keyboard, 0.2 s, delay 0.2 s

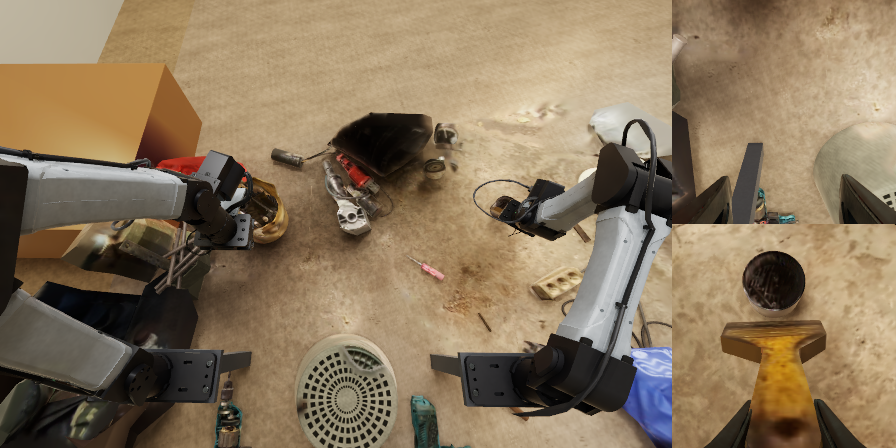R 537 824 352, 37 83 41, 79 -5 -61, 29. L -224 610 202, 0 100 3, 100 0 -1, 55. Camera 1045, -1 93 37, 100 1 0

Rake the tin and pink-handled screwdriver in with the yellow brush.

R> d1 f1 s1 x29
